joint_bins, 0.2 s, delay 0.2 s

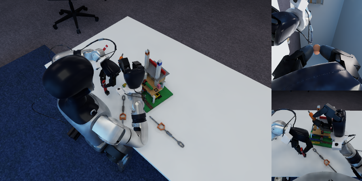R joints -25 -20 30 -28 -36 -8 -34, 238 34 286, 28 96 8, -9 -5 99, 12, tips -12 75 127, -12 95 124, -49 43 59. L joints -47 70 -46 -16 -23 -31 -48, 171 97 130, -53 -1 -85, 4 -100 -1, 5, tips 4 76 123, 6 88 129, 46 40 57. Camera -106 -358 794, 43 39 -81, 67 -74 0

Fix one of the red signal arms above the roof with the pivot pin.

128 128 128 128 128 128 128 0 128 128 128 128 128 128 128 128 128 124 120 128 161 101 125 114 0 128 128 128 128 128 128 128 128 128
